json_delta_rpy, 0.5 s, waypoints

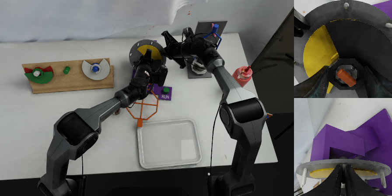R 525 -85 184, 49 51 -70, -49 -50 -71, 5. L 493 -11 154, 85 -13 -52, -48 25 -84, 42. Camera -5 -8 871, 42 0 -91, -2 -100 -1

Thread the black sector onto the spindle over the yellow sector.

{"right": {"position": {"x": -1.3, "y": 2.3, "z": 1.0}, "rotation": {"roll": 0.2, "pitch": 0.5, "yaw": 0.4}, "grip": 0.00}, "left": {"position": {"x": 9.5, "y": -1.2, "z": -6.9}, "rotation": {"roll": 0.0, "pitch": 0.3, "yaw": 0.0}, "grip": 0.30}}
